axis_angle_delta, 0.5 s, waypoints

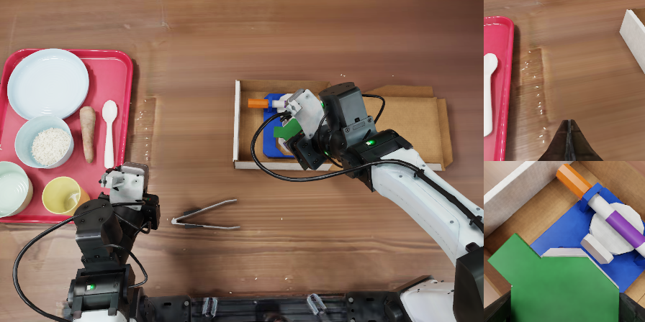R 336 -73 110, 43 38 -82, 67 -75 0, 63. L 250 228 126, 85 -18 -50, -20 -98 0, 0. Camera 45 44 905, 29 0 -96, -2 -100 -1

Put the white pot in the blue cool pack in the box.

right position: 0.3 -0.1 -2.9; rotation: -0.44 0.66 -0.61 0.8; gripper: 5.1
left position: 0.0 0.0 0.0
